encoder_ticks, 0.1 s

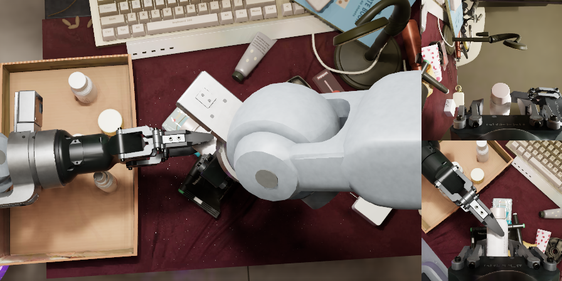R joints 42 67 -95 114 138 -36 36, 385 -9 172, 16 16 -97, 74 -67 1, 35. L joints 21 -38 62 -80 -122 35 50, 399 5 172, 6 -100 0, 0 0 100, 55. Camera 249 7 1000, 18 -1 -98, -6 -100 0
2531,2806,969,3347,3620,1642,2460,35,2288,1616,2748,1135,664,2450,2611,55

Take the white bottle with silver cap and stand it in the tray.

2531,2806,969,3347,3620,1642,2460,0,2288,1616,2749,1136,664,2450,2612,16
